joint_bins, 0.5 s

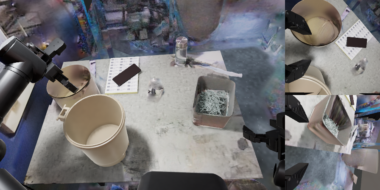R joints 5 -14 -21 -139 12 73 48, 478 -346 127, 78 20 -59, 26 -97 1, 108. L joints 58 123 67 -73 41 61 -64, 573 433 272, 26 -13 -96, -65 -76 -7, 75. Camera 11 14 939, 60 12 -79, 7 -99 -10

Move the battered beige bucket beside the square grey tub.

128 128 128 128 128 128 128 255 137 131 132 140 133 120 129 179
